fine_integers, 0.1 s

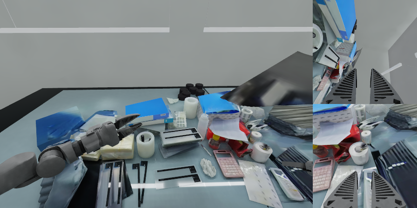R 268 -624 133, 64 -4 -77, -17 -98 -9, 41. L 365 116 333, 63 -77 2, 14 13 98, 41. Base. Camera -115 26 699, 87 0 -50, 0 -100 0
26795,-62401,13286,-29161,2892,-10625,4118,36541,11573,33262,14192,6675,3854,4082,0,0,0

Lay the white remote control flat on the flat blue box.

24243,-62430,12256,-29343,2694,-10708,6699,36539,11571,33274,14174,6682,3842,4168,-12,-2,0
